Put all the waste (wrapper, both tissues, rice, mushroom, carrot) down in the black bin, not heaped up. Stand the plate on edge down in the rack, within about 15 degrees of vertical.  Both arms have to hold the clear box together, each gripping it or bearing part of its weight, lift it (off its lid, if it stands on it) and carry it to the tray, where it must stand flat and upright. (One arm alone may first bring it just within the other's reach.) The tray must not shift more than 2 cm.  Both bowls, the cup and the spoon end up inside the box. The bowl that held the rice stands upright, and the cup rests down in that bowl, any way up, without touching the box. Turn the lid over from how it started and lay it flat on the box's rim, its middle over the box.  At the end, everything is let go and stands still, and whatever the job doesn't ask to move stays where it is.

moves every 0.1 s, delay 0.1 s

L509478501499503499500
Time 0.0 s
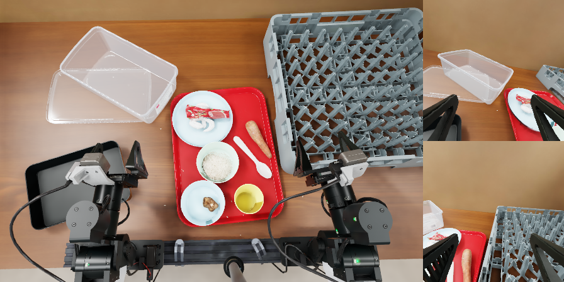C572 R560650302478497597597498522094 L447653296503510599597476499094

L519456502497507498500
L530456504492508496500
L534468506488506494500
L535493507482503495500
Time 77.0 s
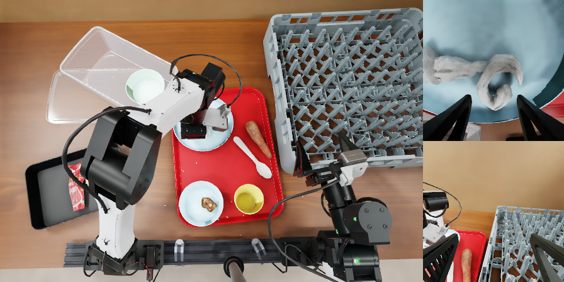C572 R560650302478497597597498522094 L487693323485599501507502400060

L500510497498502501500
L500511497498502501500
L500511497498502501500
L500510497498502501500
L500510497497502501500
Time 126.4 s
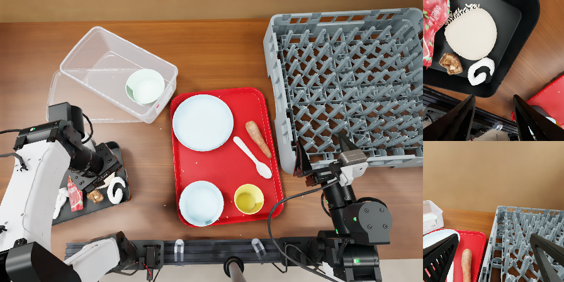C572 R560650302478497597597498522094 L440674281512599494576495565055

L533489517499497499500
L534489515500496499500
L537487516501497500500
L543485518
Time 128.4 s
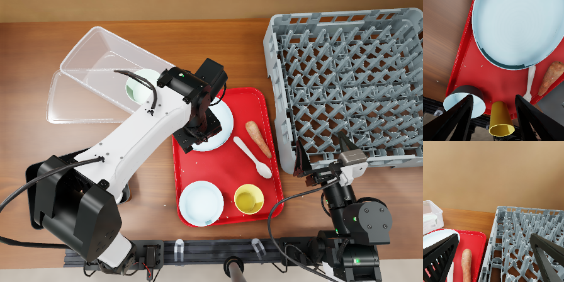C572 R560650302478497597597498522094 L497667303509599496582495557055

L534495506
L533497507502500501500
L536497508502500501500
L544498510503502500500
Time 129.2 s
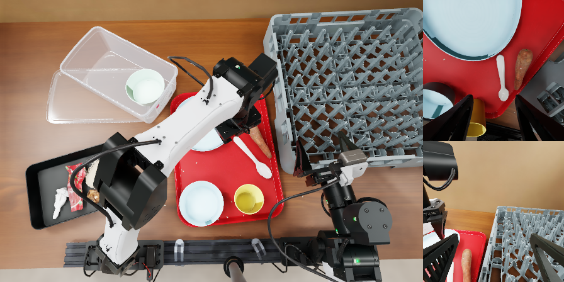C572 R560650302478497597597498522094 L520668310510600498584493553055

L533503503
L531509504502501500500
L531512507
L533515508502501500500
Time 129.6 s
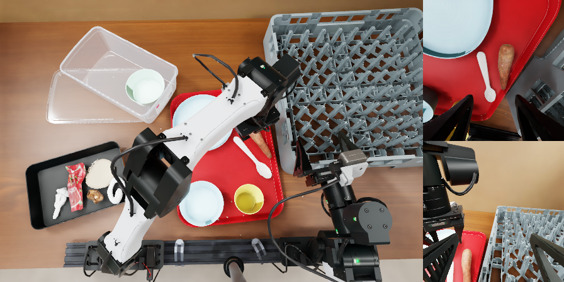C572 R560650302478497597597498522094 L531671313510599500586491551055

L527514503
L514514502
L504511503500499501500
L499511504
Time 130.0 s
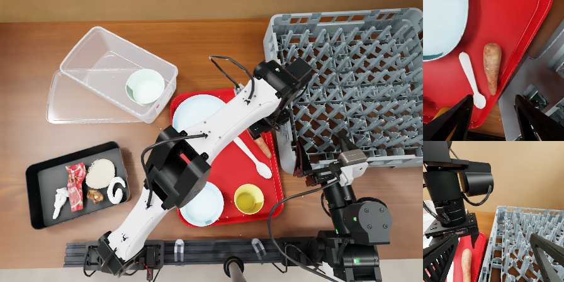C572 R560650302478497597597498522094 L536676314509600499586492550055

L498514504500498501500
L496516503499498502500
L494515503498498503500
L494513504499497502500
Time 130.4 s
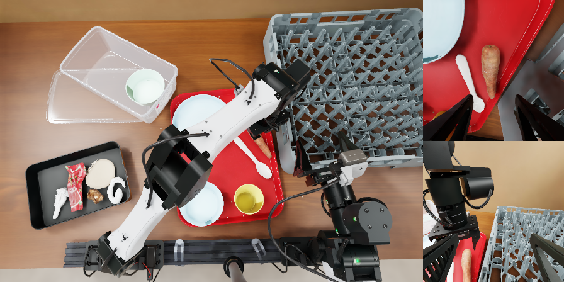C572 R560650302478497597597498522094 L536679315509600499586493550055

L495513504499498502500
L495513504499498502500
L496510503499498502500
L496509502
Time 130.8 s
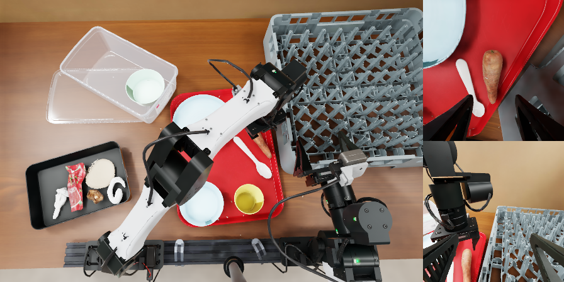C572 R560650302478497597597498522094 L535681316509600499585493551055

L497508501
L497507500
L497506500
L498506500
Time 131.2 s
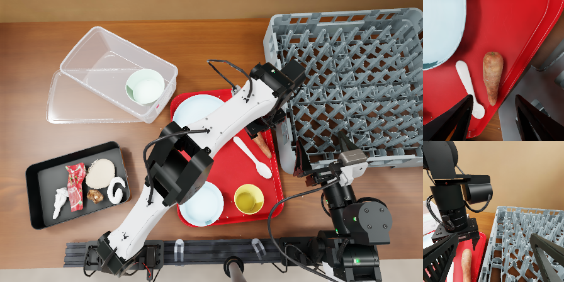C572 R560650302478497597597498522094 L535682316508600499585493552055

L498505501
L498505501
L498505501
L498505501
L498505501
L498504501
L499502501
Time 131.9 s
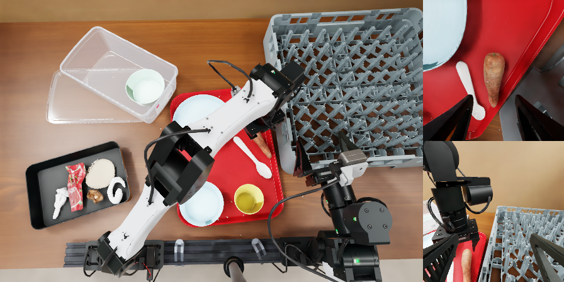C572 R560650302478497597597498522094 L534683316507600498585495552055

hold
hold
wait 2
L500511501
L500523503
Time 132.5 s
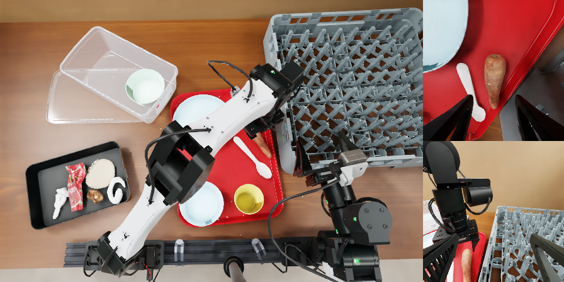C572 R560650302478497597597498522094 L534684317508600499585494552055

L498531502
L496533499
L496523498
L498517499
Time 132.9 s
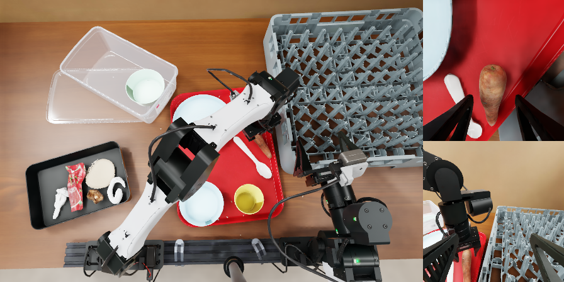C572 R560650302478497597597498522094 L534693317507600499585495553055

L499513500
L498511500
L496512497498501502500
L496511496498501502500
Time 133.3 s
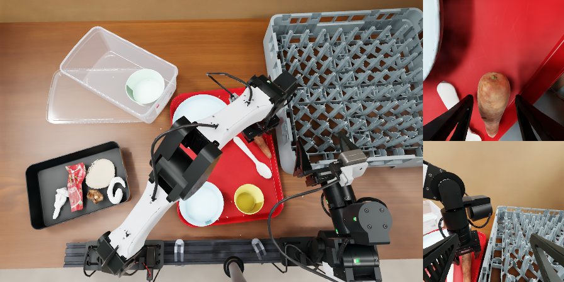C572 R560650302478497597597498522094 L534696318507600499585495553055

L496511496498501502500
L496507496499501502495
L497506497499501501495
L498506497499501501491
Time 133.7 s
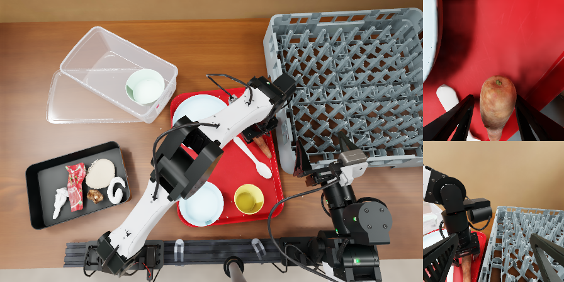C572 R560650302478497597597498522094 L533698317506600498585496553051

L498505497499501501491
L499505497499501501491
L499505498499501500491
L500505498499501500491
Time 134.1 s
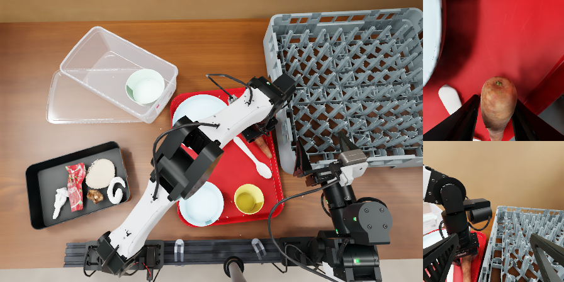C572 R560650302478497597597498522094 L533698317505600498585497553037

L500505498499501500491
L499505497499501500491
L500505498499501500491
L499505497499501500495
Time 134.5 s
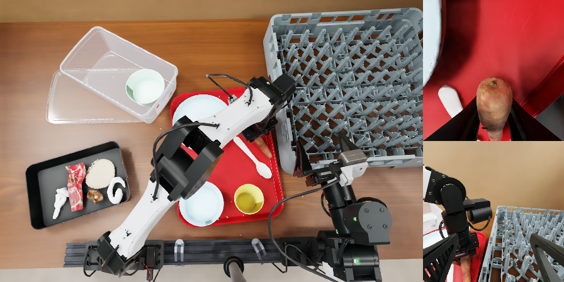C572 R560650302478497597597498522094 L533698317505600498585497553033

L499505498499501500495
L501500499500501499495
L503496500501501498506
L503496500
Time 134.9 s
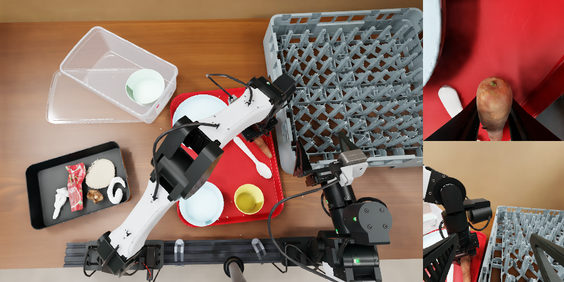C572 R560650302478497597597498522094 L533698317505600498585497553033

L503496500
L503496500
L503496500
L503496500
L503496500
L503496500
L502497500
L498472500502502497500
L493447500504502495500
L480443497504504495500
L471442497505505495500
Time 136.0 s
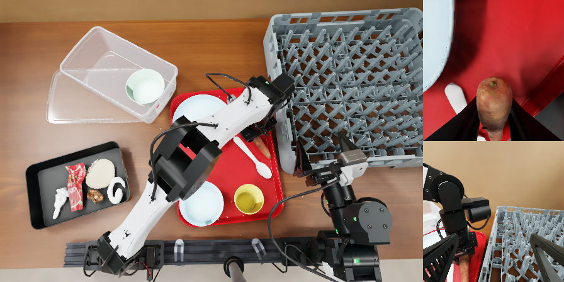C572 R560650302478497597597498522094 L530692316506600498585496553033

L465453495504506496500
L474470495503506497500
L474478494502507498500
L470479492502507498500
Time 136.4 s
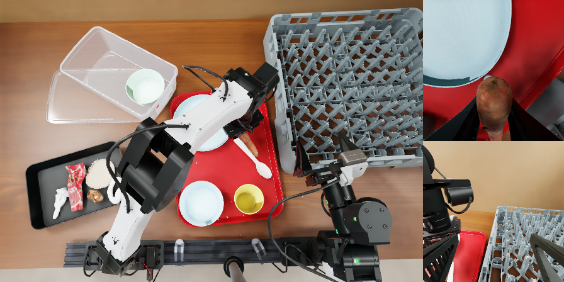C572 R560650302478497597597498522094 L519684315507600499587495550033

L462476491503508498500
L474475496504506496500
L474476496504507497500
L471480493503508497500
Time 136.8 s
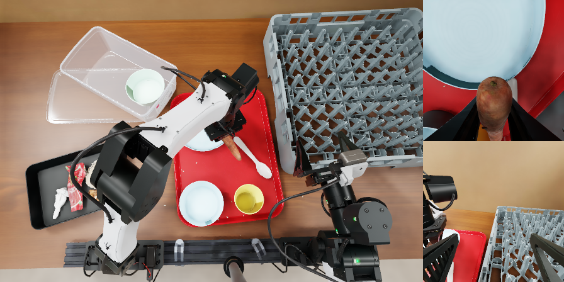C572 R560650302478497597597498522094 L508682312507600499588495546033

L462482490502508498500
L473481495503507497500
L474481495504507497500
L471484492504508498500
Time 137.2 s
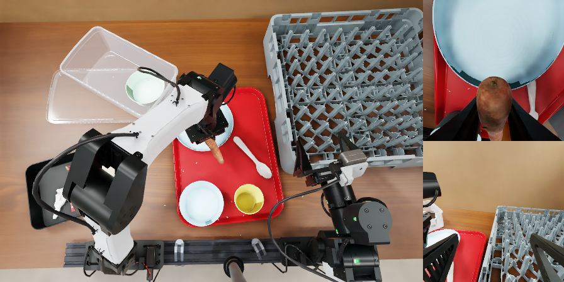C572 R560650302478497597597498522094 L497680310506600499590495542033

L463484490503508498500
L473484495503507498500
L473485495503508498500
L470487492503509498500
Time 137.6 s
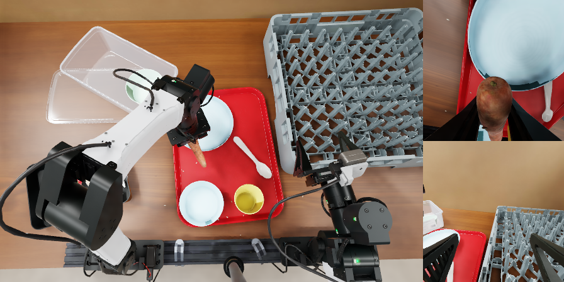C572 R560650302478497597597498522094 L486678307506600499592495539033

L462488490503509499500
L473487494504508498500
L474488494504509498500
L470490492503509499500
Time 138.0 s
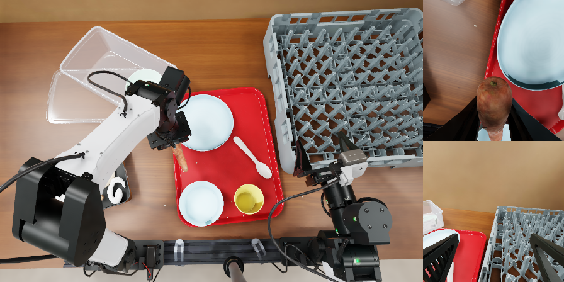C572 R560650302478497597597498522094 L474677304506600499594495535033

L462490490502509499500
L473489493503508499500
L473490492503509500500
L469491489502509500500
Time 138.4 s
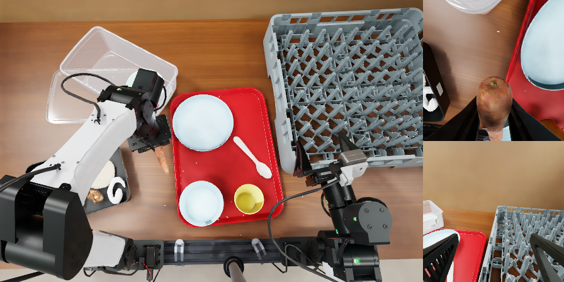C572 R560650302478497597597498522094 L463677302505600500595495531033

L460492488502509500500
L471492491502509500500
L472492490502510500500
L469493489501510501500
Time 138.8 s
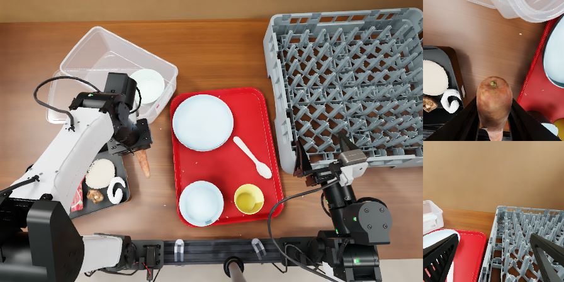C572 R560650302478497597597498522094 L451676300505600500596495527033

L461493487501510501500
L473493490502509501500
L472493489502510501500
L469494488501510501500
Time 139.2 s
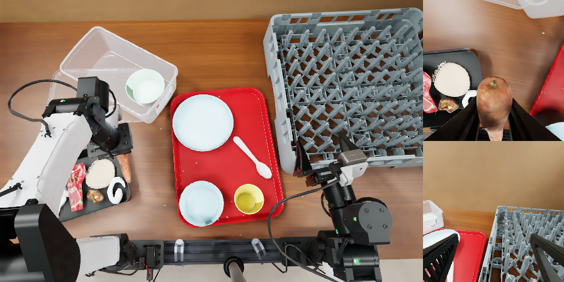C572 R560650302478497597597498522094 L440676297504600500597496523033

L461494487501510501500
L473494489501510501500
L473495491501511501500
L469496493500510501500
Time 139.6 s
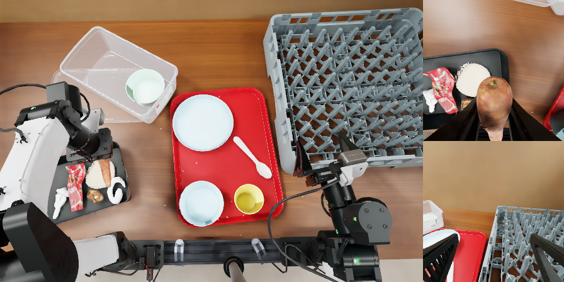C572 R560650302478497597597498522094 L428676295503600500598497519033

L461497494500510501500
L469498497500510501500
L468497498501510501500
L465496496501510501500
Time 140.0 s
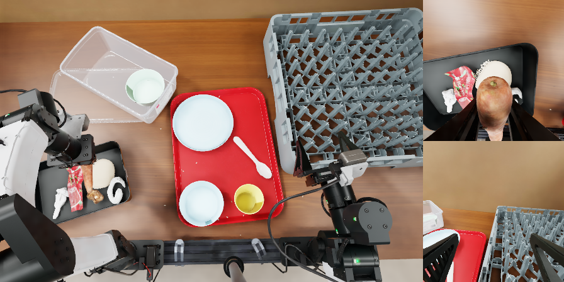C572 R560650302478497597597498522094 L417678291503600498599497514033

L458496495501510501500
L468496498502510501500
L468498498502510502500
L465499498502510502500
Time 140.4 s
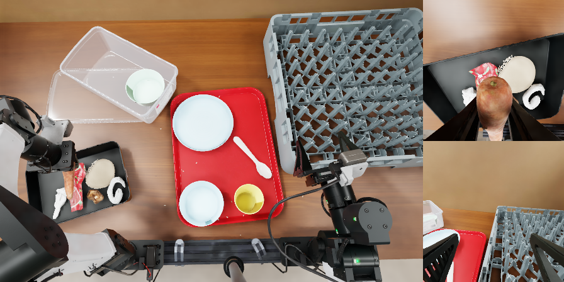C572 R560650302478497597597498522094 L406679287503600497599498510033

L458500497502510502500
L467499498502509502500
L468504498502510502500
L467509498502510502500
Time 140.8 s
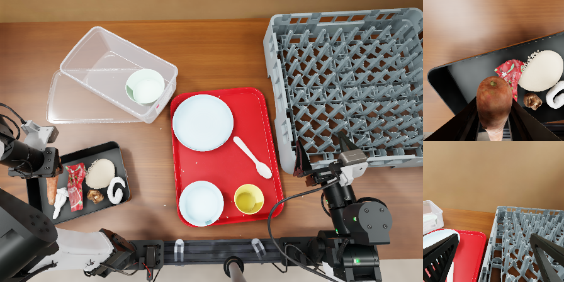C572 R560650302478497597597498522094 L394681284501600496600499505033

L463513496502509501500
L473508498501508501500
L486510499501507500500
L496513501501506500500
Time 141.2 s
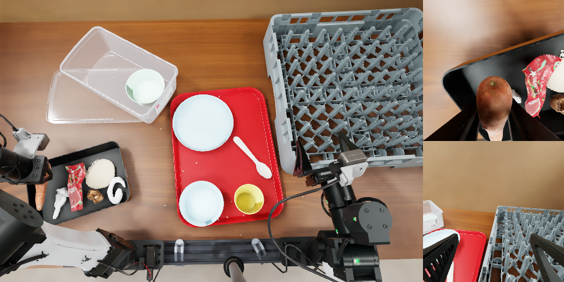C572 R560650302478497597597498522094 L386687282501600496600499500033

L501517499501504499500
L506519495499503497500
L507516494498502496500
L505511496499502497500
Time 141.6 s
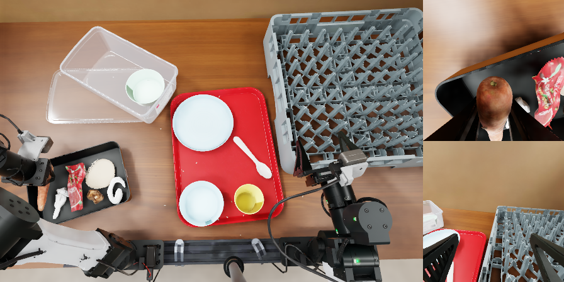C572 R560650302478497597597498522094 L386693281501600496600498498033

L503509498
L502509499
L502509499
L503509498
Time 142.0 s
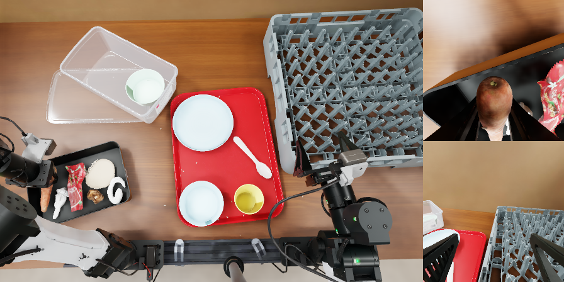C572 R560650302478497597597498522094 L386696281502600496600498498033

L502509498
L502506499
L503504499
L503501500501501499514
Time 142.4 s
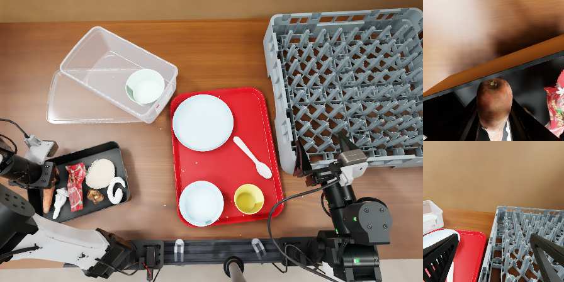C572 R560650302478497597597498522094 L386698281502600495600498498033

L502501500501501499514
L502500500501501499508
hold
L502500500
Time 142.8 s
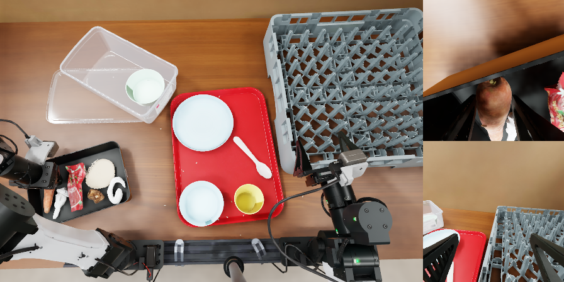C572 R560650302478497597597498522094 L386698280502600495600498498046

L502500500
L502500500
L502500501
L502499501
L502499502
L502499502
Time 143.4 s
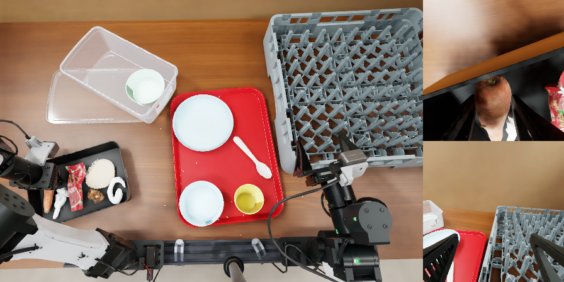C572 R560650302478497597597498522094 L386698280502600495600498497046

L502499502
L501499502
L502499502
L502499502
L502499501
L502499501
L502499502
L502499502
L502499502
L502499502
L502499502
L502499501
L501499501
L501499501
L501499502
L502499502
L501499501
L501499501
L501499502
L501499502
R497476501498499501500 L496475506503501503500
R495451501496499502500 L491451510506501506500
R490449506493498502500 L500444513508504506500
R486461510492499503500 L508447517509506506500
R484482515487500503500 L524459513506509501500
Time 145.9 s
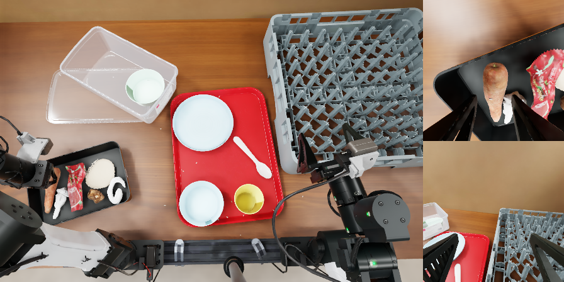C572 R556638302473505596596501527094 L387686281500600499600500495046

R490490513489502503500 L523472511504508499500
R492491514491503504500 L526476510505508500500
R490495515490503504500 L532477507506508500500
R485499518488501504500 L541477505507509499500
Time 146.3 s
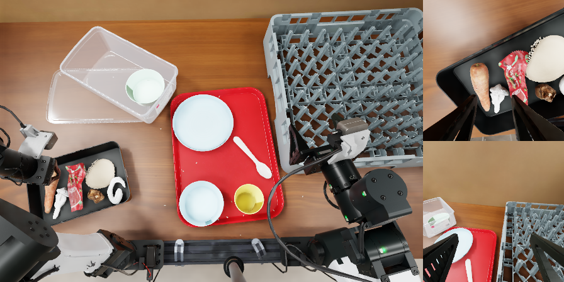C572 R551638306471519594596506528094 L396679283502600503599499486046

R488498514490502503500 L534482503506507498500
R488499514490502503500 L534485502505506497495
R486500515490501504500 L539487501505507497495
R484503518488501504500 L545486500505508497491
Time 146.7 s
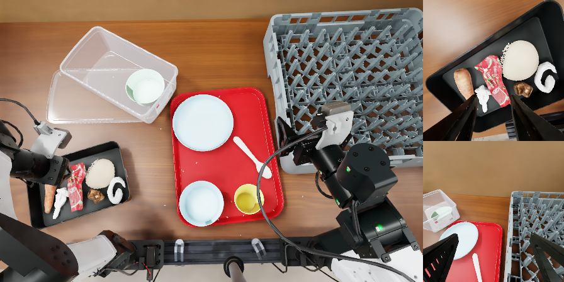C572 R545641310470532590595512528094 L408674283504600508597498477042

R487502514491501504500 L535487501505505497491
R487502514491501504460 L535489501505504496491
R485503514490500503460 L539491499504505496495
R482505517488500503460 L546489498504507495500
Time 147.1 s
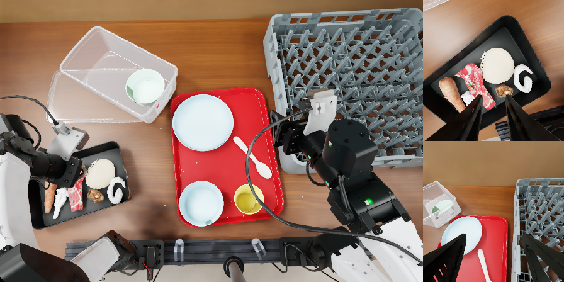C572 R541646314470545584595517526055 L420671284508599512595496469030

R486502513491500503471 L533490499504504496500
R485503513491499504482 L533491498504504495500
R483505514490499504500 L538493496503505495500
R479510516487498504500 L546491495504507494500
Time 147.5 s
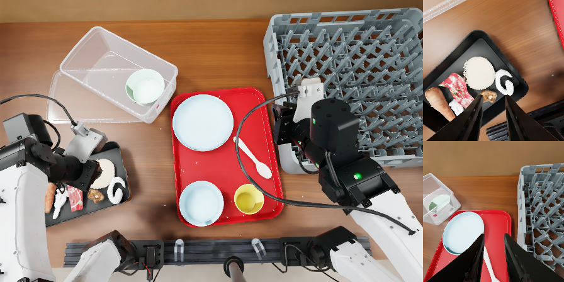C572 R537651318470556577595520522027 L431669283513598516592495460030

R483507511490498504500 L534492497503503495500
R484506512491498505500 L533493496502503494500
R485507514489499505500 L538494495501504494500
R484512517487499504500 L545493493502506493500
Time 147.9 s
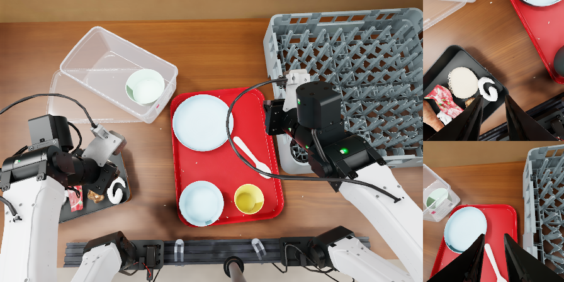C572 R533656321469566569595524520027 L443667283519597518587492452030

R487509513490499504500 L534494494502503494500
R489509513490500504500 L533495493501502494500
R491511515489500504500 L537496492501504493500
R491515519487501504500 L544495492501505492500
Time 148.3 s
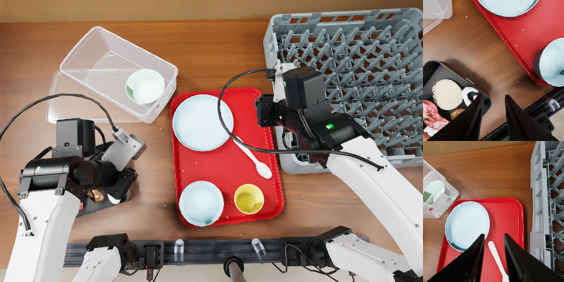C572 R530661324468574559595527517027 L455666281525595518582489444030

R493512514490501504500 L532495496501502494500
R490512512490500504500 L533496495500502494500
R489513512488499504500 L537498495501503493500
R487519514486499504500 L543498493501505492500
